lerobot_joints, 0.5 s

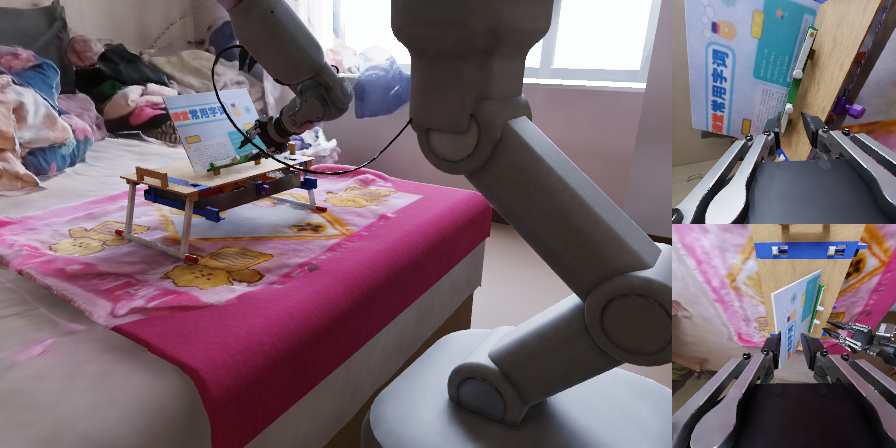R joints 53 68 -92 69 -120 26 56, 611 -9 392, 10 40 -91, -99 -3 -13, 30. L joints -30 -67 116 -119 -86 20 -79, 492 113 206, 87 2 -50, -46 -35 -81, 27. Camera -461 948 466, 59 -73 -33, -78 -63 0
{"right_j1.pos": 52.7, "right_j2.pos": 68.4, "right_j3.pos": -92.2, "right_j4.pos": 69.4, "right_j5.pos": -120.0, "right_j6.pos": 26.0, "right_j7.pos": 55.8, "right_grip.pos": 30, "left_j1.pos": -30.1, "left_j2.pos": -67.1, "left_j3.pos": 115.5, "left_j4.pos": -118.9, "left_j5.pos": -86.1, "left_j6.pos": 19.8, "left_j7.pos": -79.4, "left_grip.pos": 27}

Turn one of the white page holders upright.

{"right_j1.pos": 52.7, "right_j2.pos": 68.4, "right_j3.pos": -92.2, "right_j4.pos": 69.4, "right_j5.pos": -120.1, "right_j6.pos": 26.0, "right_j7.pos": 55.8, "right_grip.pos": 31, "left_j1.pos": -28.6, "left_j2.pos": -67.5, "left_j3.pos": 114.9, "left_j4.pos": -113.5, "left_j5.pos": -84.2, "left_j6.pos": 19.8, "left_j7.pos": -75.7, "left_grip.pos": 13}
